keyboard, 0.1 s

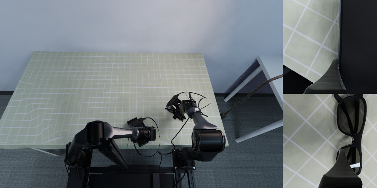R 254 896 387, 4 96 26, 68 -22 70, 49. L 2 932 249, -23 94 24, 87 8 49, 65. Camera 957, 1 87 50, 100 -2 0

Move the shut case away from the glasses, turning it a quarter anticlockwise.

R> a4 f8 w3 e1 L> a2 f1 w1 z21
